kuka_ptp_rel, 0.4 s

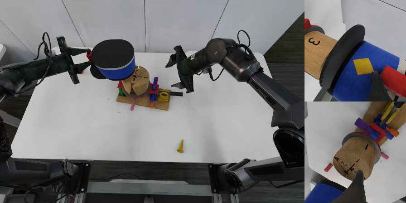R joints 25 93 -80 18 56 86, 341 -83 278, 26 46 -85, -87 -28 -41, 71. L joints 20 91 -55 -85 64 2, 395 237 315, 62 -72 -31, 51 6 86, 39. Camera -12 3 765, 44 -2 -90, 0 -100 2

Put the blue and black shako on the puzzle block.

L: PTP_REL {A1 -6.57, A2 4.36, A3 -4.98, A4 2.11, A5 -1.36, A6 -2.03}
L: GRIP(0.0)
